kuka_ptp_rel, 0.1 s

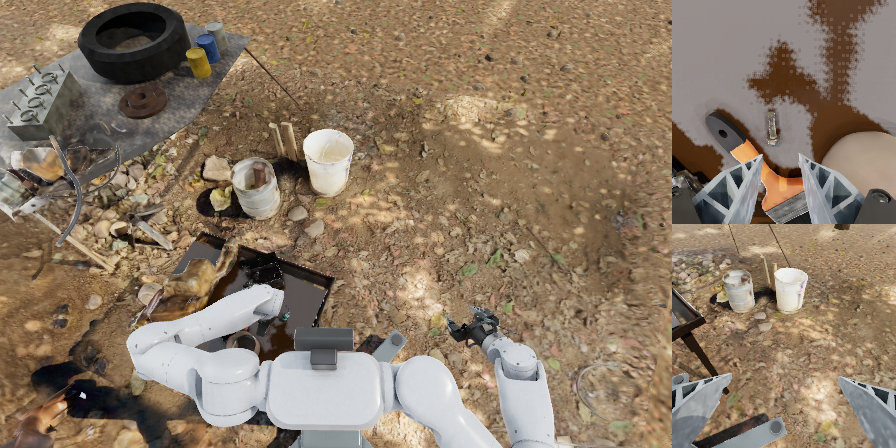R joints 5 50 -32 -120 50 7 33, 247 -406 247, 75 28 -60, 36 -93 1, 82. L joints 55 -30 -17 -117 35 48 -76, 264 237 76, 4 17 -99, -98 19 -1, 27. Camera -89 -24 1336, 52 1 -86, 1 -100 0

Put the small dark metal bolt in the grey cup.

L: PTP_REL {A1 -0.32, A2 -1.18, A3 0.85, A4 1.12, A5 1.07, A6 0.80, A7 -0.57}
L: GRIP(27.7)
